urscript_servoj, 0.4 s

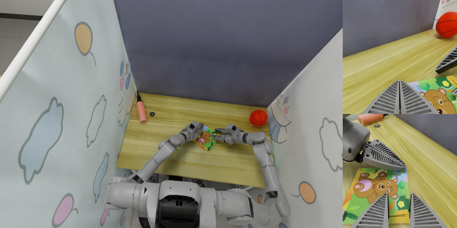R joints -80 -53 5 -108 15 -33 59, 486 -244 30, 38 59 -71, 85 -53 1, 46. L joints 67 7 36 -109 -6 48 -4, 544 -159 20, 64 -57 -51, -66 -75 0, 0. Camera -85 33 1292, 48 2 -88, 8 -100 2
servoj([-1.3927, -0.9313, 0.0871, -1.8881, 0.2667, -0.5723, 1.0353]) # right
rq_move(157) # right
servoj([1.1661, 0.1268, 0.6272, -1.8985, -0.1025, 0.8312, -0.0727]) # left
rq_move(255) # left

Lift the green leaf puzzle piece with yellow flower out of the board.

servoj([-1.4201, -0.9119, 0.0992, -1.9408, 0.2695, -0.6283, 0.9868]) # right
servoj([1.1677, 0.1300, 0.6268, -1.8927, -0.1037, 0.8520, -0.0743]) # left
